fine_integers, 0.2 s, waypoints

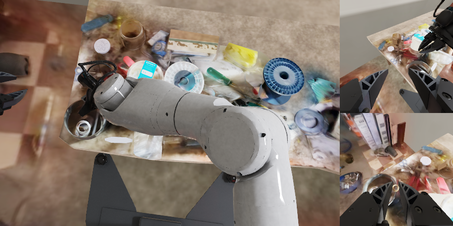R 443 232 139, 31 53 -79, 84 -54 -3, 14. L 418 417 214, 57 -47 -67, -64 -76 -1, 59. Camera 164 -32 977, 29 4 -96, 13 -99 0
44310,23187,13856,-23678,-12873,-7826,1416,41777,41712,21378,24835,-9105,11080,5949

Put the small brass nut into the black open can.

41458,25785,12514,-24243,-12744,-7820,0,41768,41703,21362,24839,-9097,11088,6038
